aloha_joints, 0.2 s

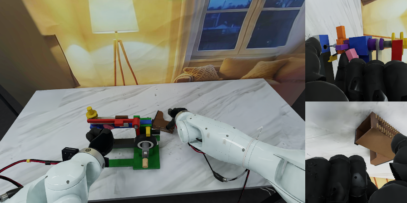R joints -42 -62 15 -70 -28 32 9, 585 -114 60, 19 46 -87, -95 32 -4, 58, tips -5 -107 212, 14 -174 211, -1 -111 118, 8 -116 107, 22 -114 97. L joints -91 41 128 -132 125 -24 -46, 405 200 197, 40 56 -72, 86 -51 8, 43, tips -21 130 201, -9 171 195, -10 125 107, -2 127 93, 8 125 80. Camera 77 -4 704, 72 -1 -70, -4 -100 -2
[-1.580, 0.710, 2.238, -2.305, 2.173, -0.417, -0.810, 0.47, -0.021, 0.130, 0.201, -0.009, 0.171, 0.195, -0.010, 0.125, 0.107, -0.002, 0.127, 0.093, 0.008, 0.125, 0.080, -0.741, -1.081, 0.264, -1.229, -0.487, 0.557, 0.160, 0.64, -0.005, -0.107, 0.212, 0.014, -0.174, 0.211, -0.001, -0.111, 0.118, 0.008, -0.116, 0.107, 0.022, -0.114, 0.097]

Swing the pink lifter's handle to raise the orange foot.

[-1.639, 0.759, 2.301, -2.302, 2.256, -0.584, -0.882, 0.49, -0.021, 0.130, 0.201, -0.009, 0.171, 0.195, -0.010, 0.125, 0.107, -0.002, 0.127, 0.093, 0.008, 0.125, 0.080, -0.741, -1.081, 0.264, -1.229, -0.487, 0.557, 0.160, 0.66, -0.005, -0.107, 0.212, 0.014, -0.174, 0.211, -0.001, -0.111, 0.118, 0.008, -0.116, 0.107, 0.022, -0.114, 0.097]
